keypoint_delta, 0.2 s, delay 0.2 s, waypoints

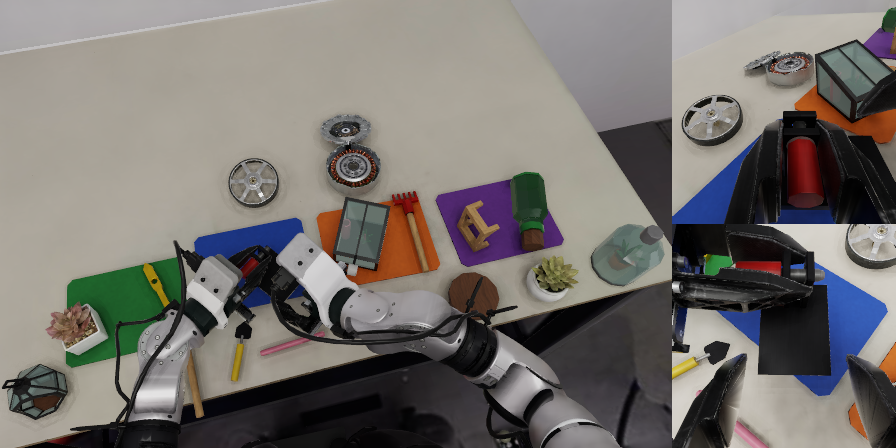R -61 639 255, -66 55 50, 61 0 79, 68. L -109 617 287, 57 18 80, 78 17 -60, 20. Camera 712, 0 88 48, 100 0 0

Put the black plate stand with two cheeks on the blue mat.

R489514509501496506495496498 L501500500484496512515503488
